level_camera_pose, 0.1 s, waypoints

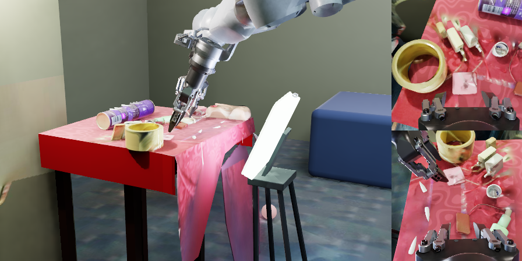R -34 306 1356, -26 85 -46, -87 0 49, 41. L -60 311 1222, -41 91 9, 21 0 98, 64. Camera 347, 0 26 97, 100 0 0
R492577589474585454413500549041 L485578556459591509521500598064

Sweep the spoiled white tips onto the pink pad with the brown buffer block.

R491578589473585455414499550040 L484579556458590508520501598064
